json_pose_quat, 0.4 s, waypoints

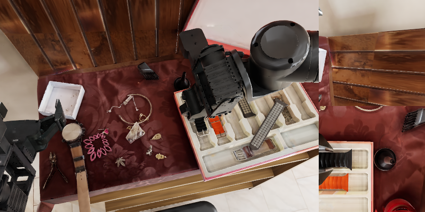R 399 -117 39, 12 1 -99, 9 -100 0, 23. L 465 230 122, 95 -13 -27, -14 -99 0, 107. Camera 162 23 627, 42 -9 -90, -20 -98 0
{"right": {"position": [0.399, -0.117, 0.039], "rotation": [0.004, -0.997, -0.044, -0.059], "gripper": 0.023}, "left": {"position": [0.465, 0.230, 0.122], "rotation": [0.041, 0.794, -0.056, 0.604], "gripper": 0.107}}

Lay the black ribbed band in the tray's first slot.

{"right": {"position": [0.398, -0.116, 0.030], "rotation": [0.003, -0.997, -0.045, -0.059], "gripper": 0.036}}
